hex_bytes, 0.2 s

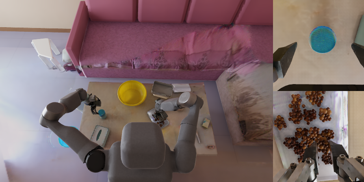R 217 1480 525, 0 100 0, -87 0 -50, 21. L -319 1351 555, 32 95 -1, -5 0 -100, 87. Camera 1523, 1 87 49, 100 -1 0

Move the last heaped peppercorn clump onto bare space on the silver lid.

7CA7728017FA8037FCFFF80080080080080080000D
